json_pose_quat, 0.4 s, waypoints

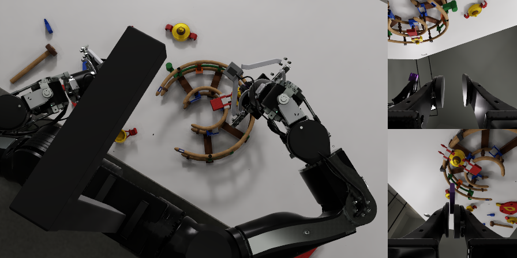R 350 -49 242, 29 45 -85, -96 20 -22, 7. L 251 187 240, 82 -40 -42, 51 85 17, 28. Camera 38 -107 1193, 18 11 -98, 53 -85 0
{"right": {"position": [0.350, -0.049, 0.242], "rotation": [0.266, -0.627, 0.728, 0.080], "gripper": 0.007}, "left": {"position": [0.251, 0.187, 0.240], "rotation": [0.536, 0.268, 0.798, -0.073], "gripper": 0.028}}

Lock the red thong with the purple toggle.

{"right": {"position": [0.402, -0.046, 0.188], "rotation": [0.129, -0.491, 0.860, 0.050], "gripper": 0.000}, "left": {"position": [0.259, 0.244, 0.227], "rotation": [0.388, 0.117, 0.914, -0.029], "gripper": 0.029}}
